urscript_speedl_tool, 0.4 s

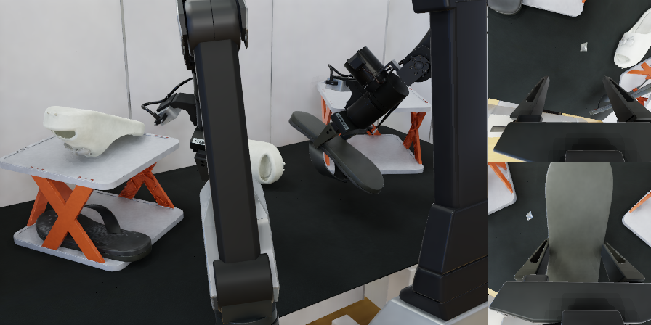R 180 407 1106, -57 73 37, 68 16 72, 79. L -55 374 932, -1 92 38, 28 -36 89, 94. Camera 553, 0 38 93, 100 1 0

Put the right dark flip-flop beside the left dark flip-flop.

speedl(in_tool([0.029, -0.026, -0.036, 0.35, 0.38, -0.50]), a=5) # right
rq_move(151) # right
speedl(in_tool([-0.048, 0.090, -0.052, -0.17, -0.58, -0.22]), a=5) # left
rq_move(0) # left
